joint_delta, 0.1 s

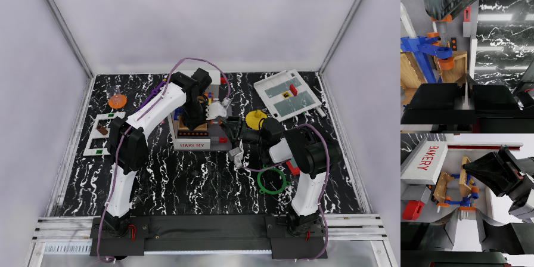R joints 17 109 32 73 -57 -94, 356 -63 141, 28 96 -4, 0 4 100, 40. L joints -37 123 117 -76 13 53, 341 49 140, -1 -26 -96, -100 0 1, 3. Camera -183 11 959, 52 1 -86, 0 -100 -1

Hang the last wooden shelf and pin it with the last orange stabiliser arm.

R498500500519500506460 L500500500500500500497
